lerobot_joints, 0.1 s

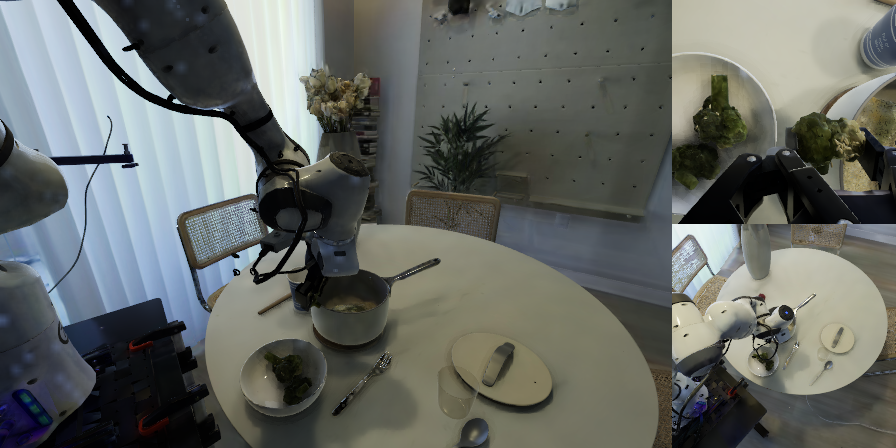R joints -57 25 42 -136 5 147 40, 473 -53 160, -4 36 -93, 89 44 13, 44. Camera 181 -579 590, 52 76 -39, 82 -57 -2
{"j1.pos": -57.1, "j2.pos": 25.1, "j3.pos": 41.7, "j4.pos": -135.8, "j5.pos": 4.8, "j6.pos": 146.8, "j7.pos": 40.4, "grip.pos": 53}

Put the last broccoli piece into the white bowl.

{"j1.pos": -62.4, "j2.pos": 23.1, "j3.pos": 41.8, "j4.pos": -142.7, "j5.pos": -5.4, "j6.pos": 143.6, "j7.pos": 19.4, "grip.pos": 4}
